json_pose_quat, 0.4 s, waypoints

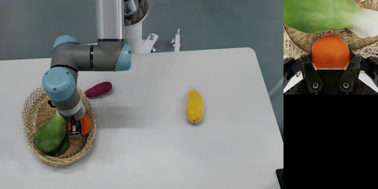R 602 116 41, 0 0 -100, -87 -49 0, 72. Camera 845 447 956, -42 -17 -89, -39 92 1
{"arm": {"position": [0.602, 0.116, 0.041], "rotation": [0.001, -0.864, 0.504, -0.002], "gripper": 0.072}}

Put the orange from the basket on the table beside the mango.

{"arm": {"position": [0.601, 0.116, 0.063], "rotation": [-0.002, -0.864, 0.504, 0.001], "gripper": 0.031}}
